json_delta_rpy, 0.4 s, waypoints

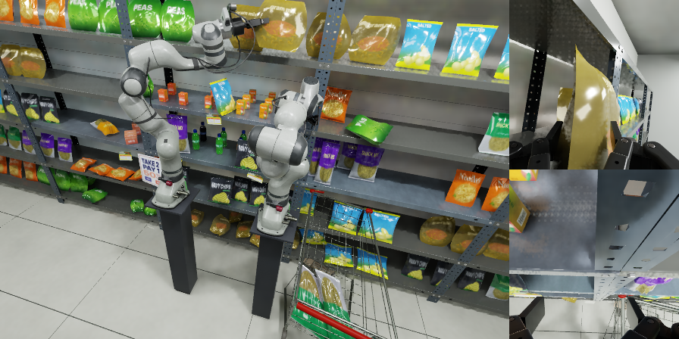R 356 -361 795, 49 -1 -87, 1 -100 2, 88. L 332 -94 1310, 43 -87 22, -90 -41 13, 55. Camera -1075 -414 1415, 81 18 -56, 26 -96 6

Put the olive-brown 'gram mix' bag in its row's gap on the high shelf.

{"left": {"position": {"x": 82.9, "y": -8.9, "z": -18.5}, "rotation": {"roll": -0.1, "pitch": -0.5, "yaw": -1.6}}}
